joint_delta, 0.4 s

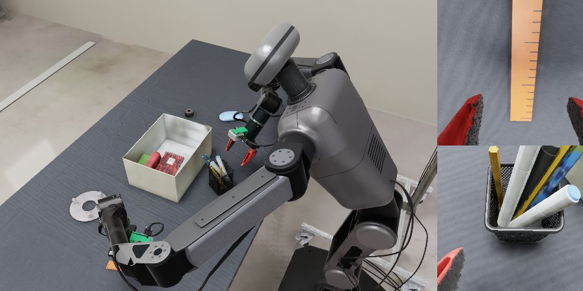R joints 6 138 -23 -65 -79 50, 247 -59 134, 33 56 -76, 87 -50 1, 89. L joints -24 115 -77 12 76 123, 404 433 84, -1 1 -100, -28 96 1, 55. Camera -111 867 1127, 31 -66 -69, -91 -42 0

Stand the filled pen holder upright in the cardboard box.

R450518441462523472501 L500500501501498500501
